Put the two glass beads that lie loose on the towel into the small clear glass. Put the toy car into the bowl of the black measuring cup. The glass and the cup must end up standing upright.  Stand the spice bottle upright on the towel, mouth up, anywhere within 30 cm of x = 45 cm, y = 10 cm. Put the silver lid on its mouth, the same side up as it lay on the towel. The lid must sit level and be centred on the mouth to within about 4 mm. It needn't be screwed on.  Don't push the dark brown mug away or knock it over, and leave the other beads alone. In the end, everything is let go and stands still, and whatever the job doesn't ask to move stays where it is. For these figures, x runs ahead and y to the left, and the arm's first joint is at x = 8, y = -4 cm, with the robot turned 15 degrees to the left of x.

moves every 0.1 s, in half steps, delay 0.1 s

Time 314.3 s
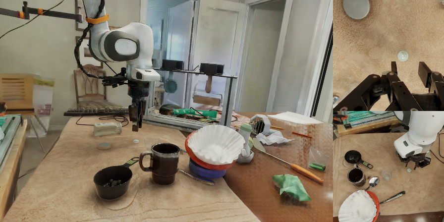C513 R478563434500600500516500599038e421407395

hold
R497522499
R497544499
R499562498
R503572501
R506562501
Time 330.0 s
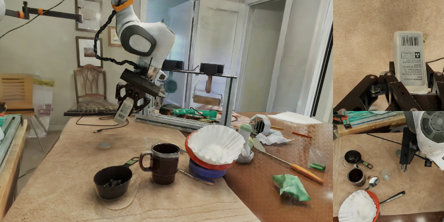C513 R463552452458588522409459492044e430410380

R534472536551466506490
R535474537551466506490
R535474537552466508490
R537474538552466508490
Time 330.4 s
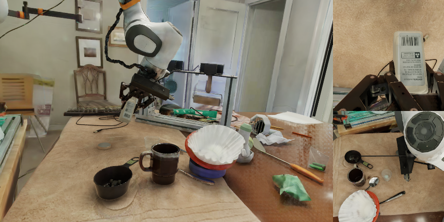C513 R466550453454584529412462470044e433412376

R537476538552466508490
R537476538554468507490
R536478536554466507490
R537478534554466507490
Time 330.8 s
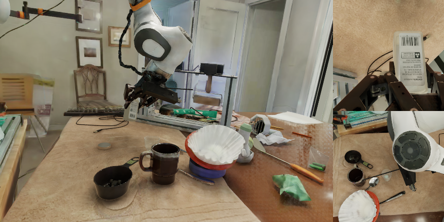C513 R468549454448577536420470448044e438417371

R538482531554466507490
R538484528554466507490
R537488526553466505490
R537488526554466504490
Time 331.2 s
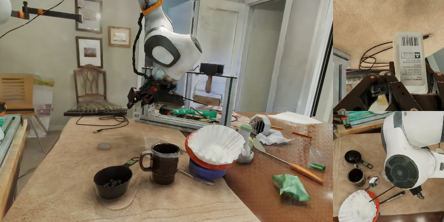C513 R471548456439568541433484427044e445425367

R543506525545474505490
R548520525534482505490
R550528523525490506490
R544530522520494506490
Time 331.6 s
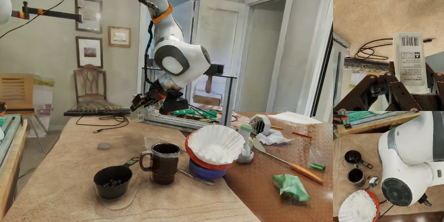C513 R473550457435562543442495419044e450432364

R538520519516496507490
R530518514510496505490
R526516512509498504490
R522516510508498505490
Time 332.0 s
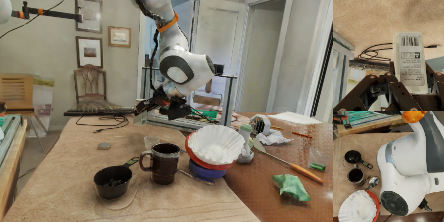C513 R476554459433560544443498418044e454439364

R521518508507498503490
R521518508507498503490
R521520508507498503490
R520516509507500503490
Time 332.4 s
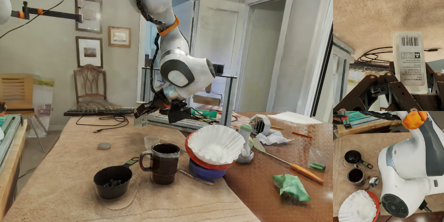C513 R476557459433560544444498417044e455441364

R520512509507500503490
R519508507507500503490
R521504508507500503490
R521502508507500503490
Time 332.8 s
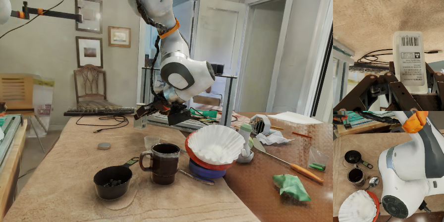C513 R476558459432559544444498417044e456443364

R520502506507500503490
R518500506507500503490
R512500504
R505498504
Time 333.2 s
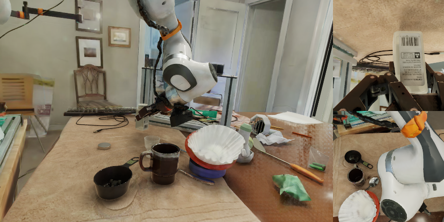C513 R479559460432558545444499417044e456445365

R502498503
R499496503
R497496502
R498496501
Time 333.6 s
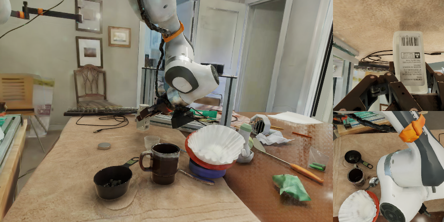C513 R479559460432557546444500417044e457446365

R497496499
R497496499
R498496497
R498498497
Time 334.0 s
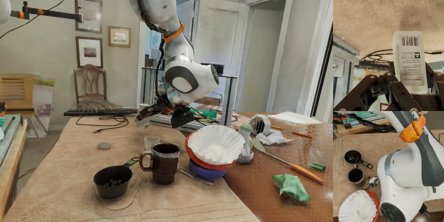C513 R479559460432556546444500417044e457446365

R498498497
R498498497
R498510497
R497524495
R497530495
R497532499
R498526504
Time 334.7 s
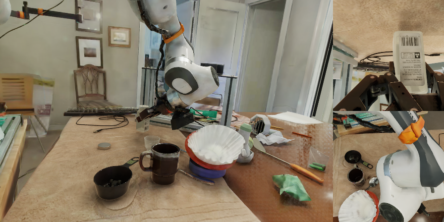C513 R479561459432557546444499417044e457446365

R500522507
R502518511
R504516510
R504516510
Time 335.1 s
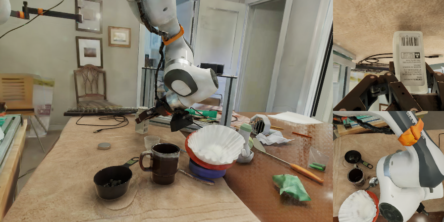C513 R478562459431556545444499417044e457447365

R504516510
R504514510501500497528
R504510507501500497528
R504506502499500498528
R504504500499500498521
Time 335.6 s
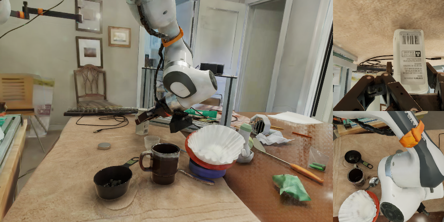C513 R478563460432557546444500417060e458448365

R519490488499498498512
R533476477
R558450457498498497500
R577426438496496498500
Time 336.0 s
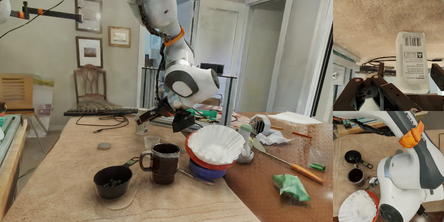C513 R483562459433558546444501417072e457447365

R580408416489492486488
R576398399483486475488
R541400390478482464491
R505406389475480459500
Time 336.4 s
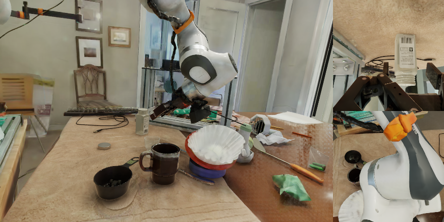C513 R495553450437565543446503416060e455442364

R457426395474480462500
R422450400475482464500
R406470408478486469500
R394482408479488470500
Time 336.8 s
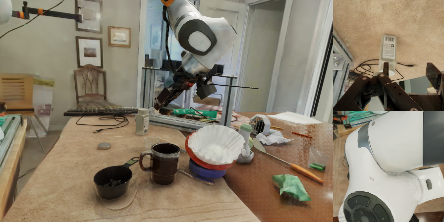C513 R494542439449580530455504411060e444424363

R391486407480488472500
R389488407480490472500
R410490422483494480500
R409494425481494477500
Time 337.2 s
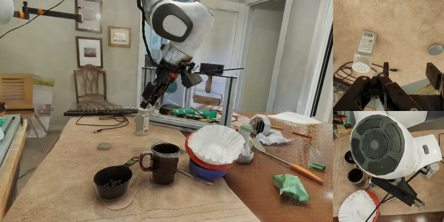C513 R483541430457588521462504408060e430411364

R407498426482492474500
R407502428482492471500
R405522429483494475500
R408540430484496477500
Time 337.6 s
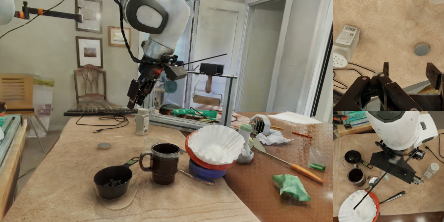C513 R474541425465593516466503406060e419403369

R411552435485498483500
R423564447491500489500
R437566459494502494500
R452562471495502496500
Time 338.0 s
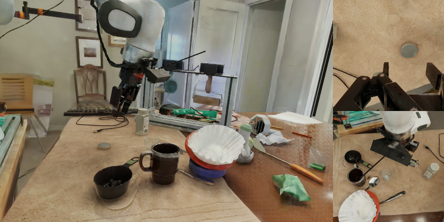C513 R463548419473596510469501405060e411399373

R463556478
R468550489496506500500
R474538495497508502500
R477532498497508502500
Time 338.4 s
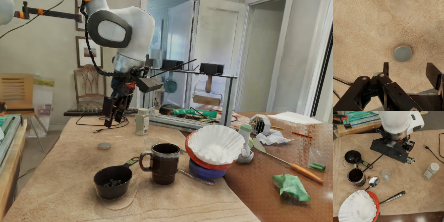C513 R459556416474596509470501404060e414400371

R482528497498506501500
R482526497498506501500
R482526497497506502500
R480526498497508502500
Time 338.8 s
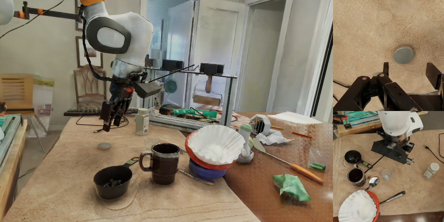C513 R458559417474596509471501404060e418402370

R480526498496508500500
R482522497496508500500
R483516496496506500500
R485510495497506502500
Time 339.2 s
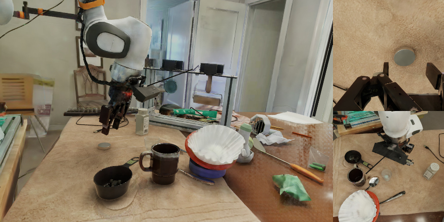C513 R457562417474596509470501405060e421404369

R487508494496506500500
R490506495496506500500
R490506495497506499500
R488504496498506501500
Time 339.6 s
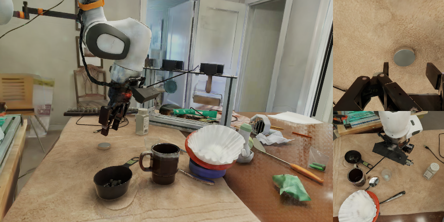C513 R457562417474596509469500405060e421404369

R491504496
R495502496
hold
hold
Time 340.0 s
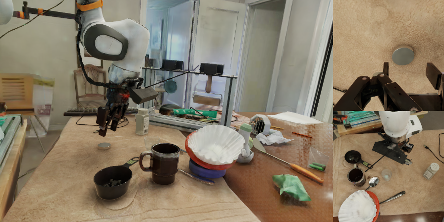C513 R456563416474596509467500406060e421404369

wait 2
R494520501
R488542503
R481560507
R475568513
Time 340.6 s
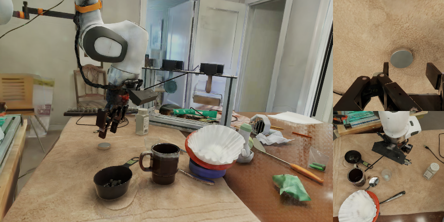C513 R455566415475596508467499405060e424406369

R479558515
R485546514
R495528510
R502514508
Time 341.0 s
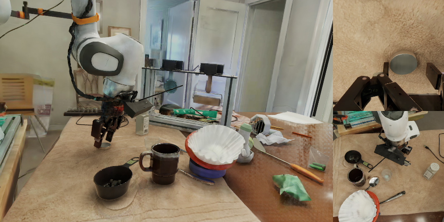C513 R451573416474596509467500406060e430410369

R509506506
R509502506
R508502505
R506502506
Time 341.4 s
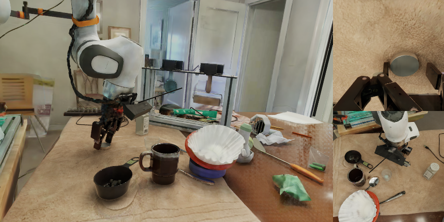C513 R451574417474596509467500406060e432411369

R505502504499498498460
R502502503500498500460
R501502502500500500460
R500500500500500500460
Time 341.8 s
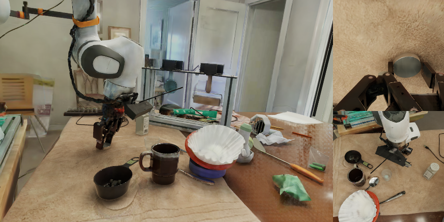C513 R452575417474596509468500405044e432411370

R499500498500500500460
R499500498500500500460
R499500498500500500460
hold
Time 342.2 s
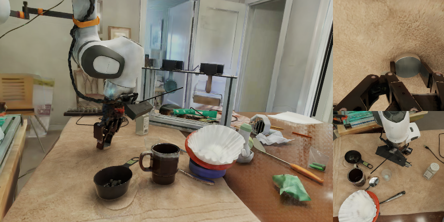C513 R452575418474596509468500405042e431411369

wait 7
R507476496
R513452494
R527408498
R538368498
R553350514
R557346528494494499490
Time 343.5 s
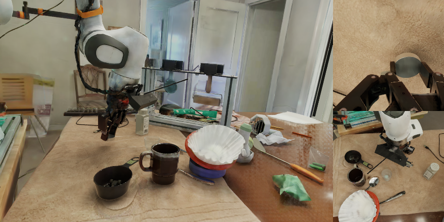C513 R458562420474596512465502406042e424406369

R549378550494494499490
R540410565496494500490
R534436575
R523458564
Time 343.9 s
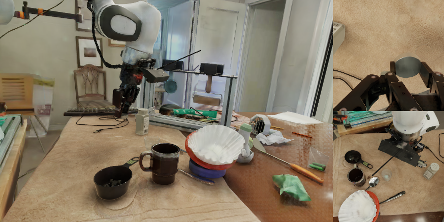C513 R466547428476597508467500406042e414400373

R523468572
R527474578
R532476591501500506490
R527482578501500506490
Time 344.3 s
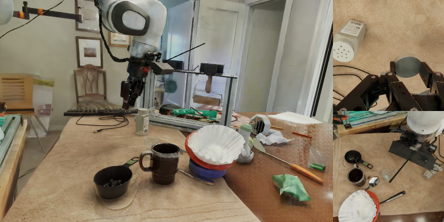C513 R470544436477597508467500405042e416401374

R527484578501500506490
R526486573501500506490
R527488570501500506490
R524488565501500506490
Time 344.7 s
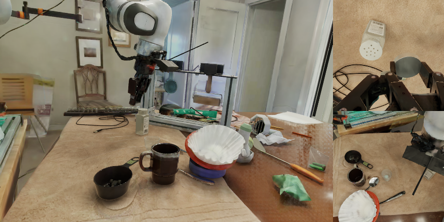C513 R474542448477597509467501406042e423405375

R520490556500500507490
R513490541500500507490
R511496533500500507490
R510498527
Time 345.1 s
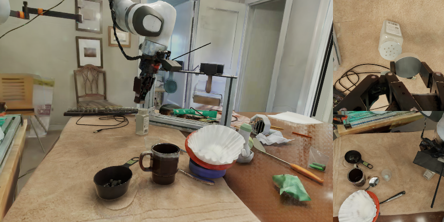C513 R477541454476597509467500406042e427408377

R509500525
R507502526
R507500526
R506500525
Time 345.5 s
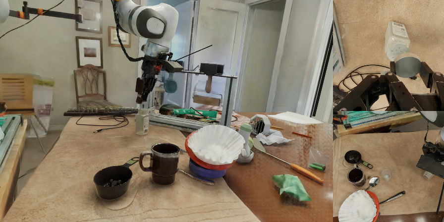C513 R478542457475596509467500406042e430410377

R505498523
R503496517
R500494512
R500494507
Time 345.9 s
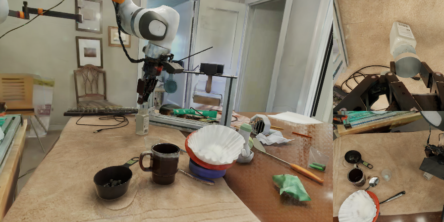C513 R479543459475596509467501406042e432411378

R499492506
R499492506
R499492506
R500492507
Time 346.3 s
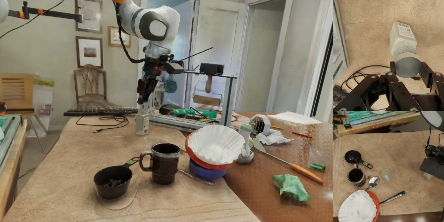C513 R479543459474596509467500406042e432412378

R499494506
R498498504
hold
hold
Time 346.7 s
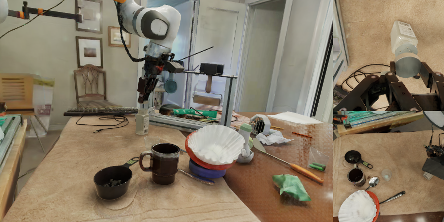C513 R479542459474596508467499405042e432412378

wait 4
R501510497
R503522493
R503528493
R502532496
R504530502
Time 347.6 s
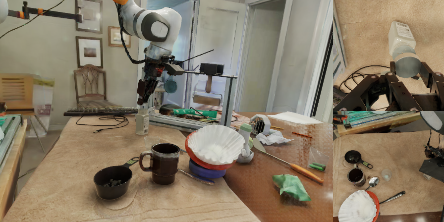C513 R479545458472596508466498406042e434413378

R505526504504498495490
R508522505503496493490
R509522504503496493490
R508520502500496493490
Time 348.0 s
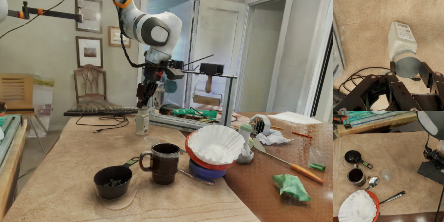C513 R478548458471595509466499406042e435414378

R508520502501496494490
R506516501501496494490
R507514503501498494490
R507512503501498494490
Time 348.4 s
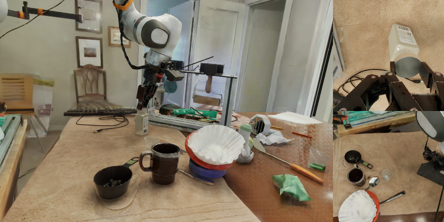C513 R478549458471595509466499406042e436415379

R507508503501498494490
R507508503501498494529
R507506503500498493529
R506506501501498494529
